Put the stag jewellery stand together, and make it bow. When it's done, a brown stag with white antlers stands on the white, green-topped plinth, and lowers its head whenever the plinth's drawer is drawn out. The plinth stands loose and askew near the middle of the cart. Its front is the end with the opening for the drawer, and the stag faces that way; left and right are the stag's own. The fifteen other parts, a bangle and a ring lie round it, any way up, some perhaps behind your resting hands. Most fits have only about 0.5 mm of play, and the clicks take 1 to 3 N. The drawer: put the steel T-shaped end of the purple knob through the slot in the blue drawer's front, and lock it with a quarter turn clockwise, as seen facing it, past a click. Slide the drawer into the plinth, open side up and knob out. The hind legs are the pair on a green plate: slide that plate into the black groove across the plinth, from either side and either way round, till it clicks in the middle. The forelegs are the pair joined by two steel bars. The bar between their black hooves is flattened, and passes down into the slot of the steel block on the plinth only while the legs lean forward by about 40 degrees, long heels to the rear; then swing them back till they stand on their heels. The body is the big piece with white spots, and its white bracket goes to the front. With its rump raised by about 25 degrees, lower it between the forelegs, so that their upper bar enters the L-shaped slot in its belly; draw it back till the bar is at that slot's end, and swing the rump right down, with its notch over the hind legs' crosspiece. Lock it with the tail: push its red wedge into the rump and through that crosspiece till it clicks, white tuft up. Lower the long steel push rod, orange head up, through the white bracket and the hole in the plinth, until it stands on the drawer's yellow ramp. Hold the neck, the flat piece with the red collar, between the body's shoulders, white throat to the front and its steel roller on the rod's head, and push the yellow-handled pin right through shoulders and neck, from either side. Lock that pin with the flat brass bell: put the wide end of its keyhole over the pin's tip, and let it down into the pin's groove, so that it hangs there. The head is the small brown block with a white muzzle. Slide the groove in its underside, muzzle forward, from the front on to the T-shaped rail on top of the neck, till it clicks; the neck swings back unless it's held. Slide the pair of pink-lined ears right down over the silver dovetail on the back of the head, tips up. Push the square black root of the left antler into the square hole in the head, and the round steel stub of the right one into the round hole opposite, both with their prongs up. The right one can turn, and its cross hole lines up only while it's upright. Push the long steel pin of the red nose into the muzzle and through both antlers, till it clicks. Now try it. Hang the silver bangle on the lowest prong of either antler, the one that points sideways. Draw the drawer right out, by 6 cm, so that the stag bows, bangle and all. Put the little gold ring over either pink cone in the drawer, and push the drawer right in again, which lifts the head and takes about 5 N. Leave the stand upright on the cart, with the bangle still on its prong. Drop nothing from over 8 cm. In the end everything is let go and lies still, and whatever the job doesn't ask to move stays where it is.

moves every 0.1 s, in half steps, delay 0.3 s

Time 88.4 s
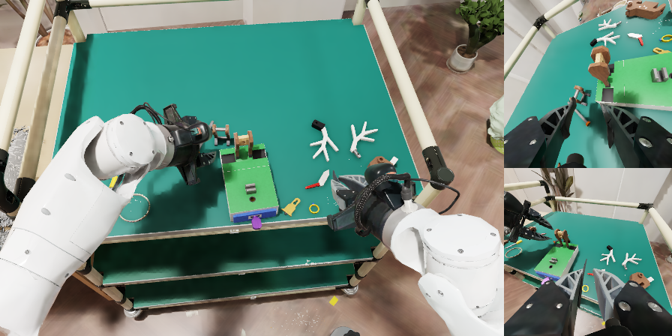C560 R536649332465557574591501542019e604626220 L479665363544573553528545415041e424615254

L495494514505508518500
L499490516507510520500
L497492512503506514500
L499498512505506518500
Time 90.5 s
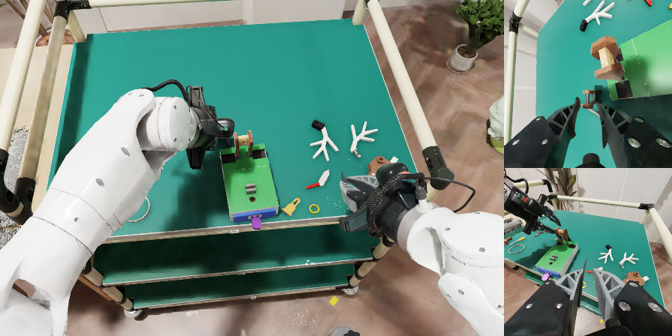C560 R538648331463557573590500545019e611617220 L481666371527580554498557418028e434607263

L510512509
L508506504
L506506504
L508508508
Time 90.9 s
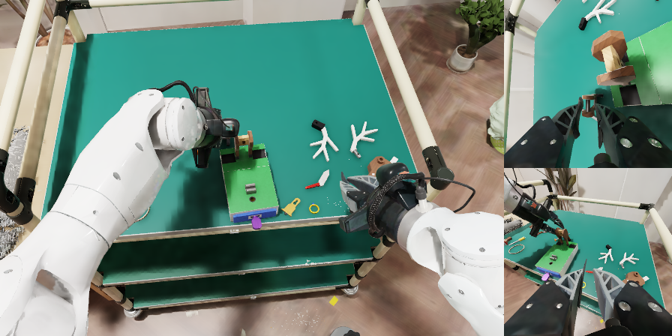C560 R538648331463557573590500545019e611617220 L483669373527580554498556417020e439606264

L508512508
L508508506
L504504504500500500479
L504500502502500500479
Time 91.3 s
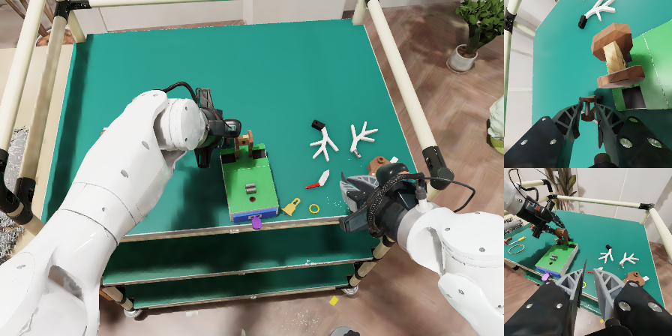C560 R538648331463557573590500545019e611617220 L484671375527580554498556417020e442606265

L504498500502500500492
L504500498500502500493
L500502500500500502493
L500502500500500502493
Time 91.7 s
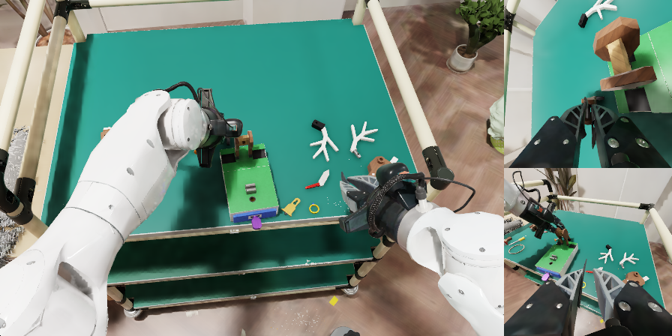C560 R538648331463557573590500545019e611617220 L484672375527579554498557418007e444605265

L506498500
L504498500
hold
hold
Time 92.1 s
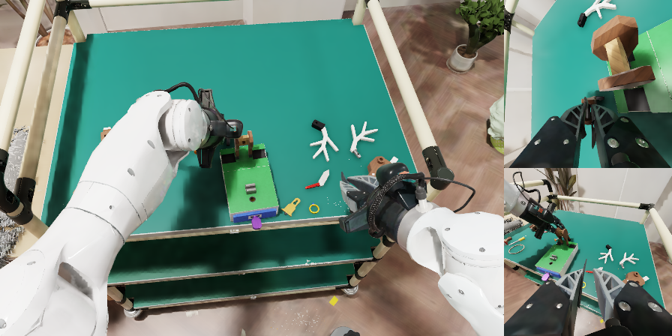C560 R538648331463557573590500545019e611617220 L484672375527580554497557418007e444605265

hold
R500498498514494497500 L500472500502504504493
R500494498528488494500 L500446500504508506493
R497510490529486490511 L502426500507518514493
R495514490529486490511 L502426496509526523493
R492520492530486492506 L509428490511528523493
